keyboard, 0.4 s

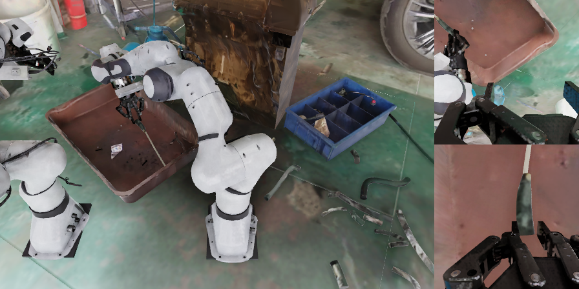R -381 962 1041, 22 91 -34, -78 -4 -62, 30. L -618 606 896, 1 88 47, -100 2 -1, 88. Camera 991, 0 74 68, 100 0 0

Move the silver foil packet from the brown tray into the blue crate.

R> d1 r1 z11
